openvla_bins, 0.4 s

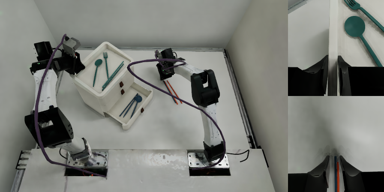R 120 -119 1157, -21 3 98, 92 -32 21, 15. L -308 -152 887, 47 -35 81, 83 48 -28, 16. Camera 964, 2 -50 -87

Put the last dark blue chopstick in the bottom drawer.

128 130 130 128 128 128 41 128 128 128 128 128 128 0
